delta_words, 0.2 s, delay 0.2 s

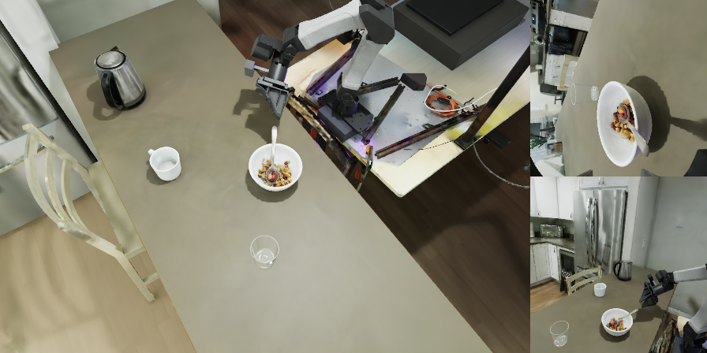R 42 952 778, -29 47 -83, -3 87 50, 48. Camera 1094, 0 86 51, 100 0 0

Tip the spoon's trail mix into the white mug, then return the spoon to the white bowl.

R left 1 down 10 away 6 tipnear 1 cw 1 tipright 2 close 1
